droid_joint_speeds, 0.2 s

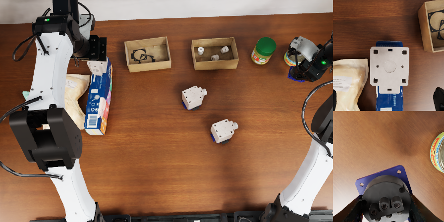R joints -23 136 123 -73 -13 -70, 454 -405 97, 15 18 -97, 73 -69 -1, 42. L joints 1 123 117 -64 2 5, 497 265 179, 35 -2 -94, -6 -100 0, 89. Camera 19 37 900, 36 0 -93, -3 -100 -1

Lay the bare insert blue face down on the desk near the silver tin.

[-0.07, 0.23, -0.02, 0.16, 0.01, -0.10, 0.69, 0.00, 0.00, 0.00, 0.00, 0.00, 0.00, 0.08]
